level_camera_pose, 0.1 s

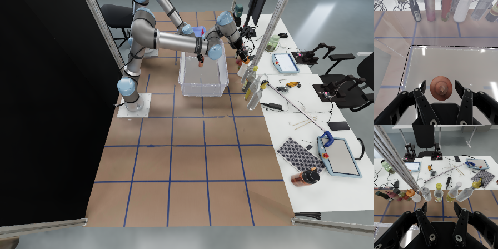R 388 663 904, 64 77 0, 1 0 -100, 75. L 133 921 1223, 47 89 0, 0 0 -100, 77. Camera 995, -1 87 49, 100 1 0
R597666476564577500501500400075 L533730556547589500500500400077

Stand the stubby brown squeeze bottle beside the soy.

R597666476564577500501499400075 L533730556547588500500500400036
